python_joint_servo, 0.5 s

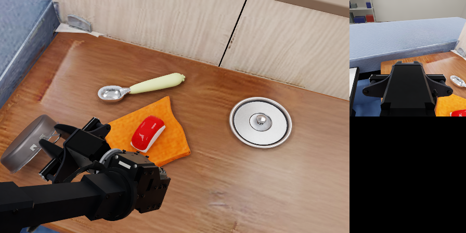R joints -19 2 51 79 83 -144, 238 88 134, 24 93 -27, 97 -24 3, 21. Camera 10 -167 614, 54 21 -81, 36 -93 0
arm.servo_j([-0.337, 0.028, 0.883, 1.379, 1.448, -2.510])
arm.gripper.move(0.021)

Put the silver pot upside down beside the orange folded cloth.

arm.servo_j([-0.494, 0.253, 0.886, 1.247, 1.422, -2.722])
arm.gripper.move(0.000)
